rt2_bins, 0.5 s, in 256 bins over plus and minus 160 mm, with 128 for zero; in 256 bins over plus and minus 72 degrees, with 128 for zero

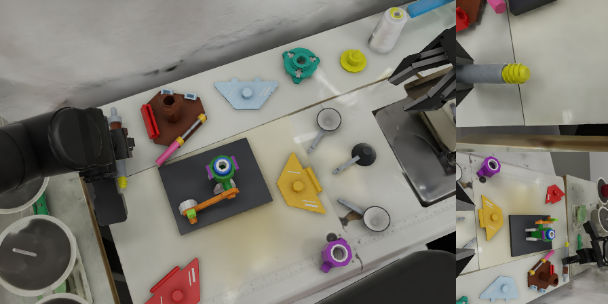R 318 -322 246, 6 70 -71, 100 -9 0, 43. L 501 135 41, 35 -8 -93, 20 98 -1, 20. Camera 148 47 799, 32 -14 -94, -39 -92 0

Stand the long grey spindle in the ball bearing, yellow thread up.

0 128 128 128 128 128 128 150 108 105 187 107 162 155 255
